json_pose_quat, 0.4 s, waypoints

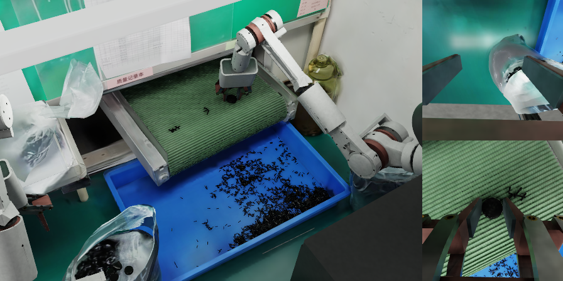R 707 -189 193, 41 -17 -90, -40 -92 0, 31. L 473 407 293, 0 -2 -100, 2 -100 2, 78. Camera -44 300 1014, 58 -33 -75, -49 -87 0
{"right": {"position": [0.707, -0.189, 0.193], "rotation": [0.045, 0.953, -0.201, 0.223], "gripper": 0.031}, "left": {"position": [0.473, 0.407, 0.293], "rotation": [0.008, 1.000, 0.011, 0.001], "gripper": 0.078}}

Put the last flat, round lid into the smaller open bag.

{"right": {"position": [0.696, -0.186, 0.210], "rotation": [0.044, 0.953, -0.200, 0.224], "gripper": 0.022}, "left": {"rotation": [0.008, 1.000, 0.012, 0.001]}}
